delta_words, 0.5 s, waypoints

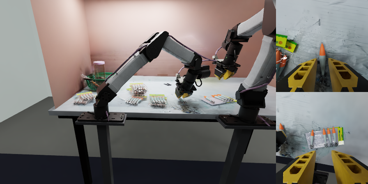R 489 181 759, -4 97 24, 98 -1 19, 37. L 265 300 764, -10 89 44, 98 2 18, 27. Camera 329, 0 33 94, 100 0 0

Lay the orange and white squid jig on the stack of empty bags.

R left 37 down 14 away 2 tipaway 0 close 1 L left 34 up 58 tipaway 0 open 1
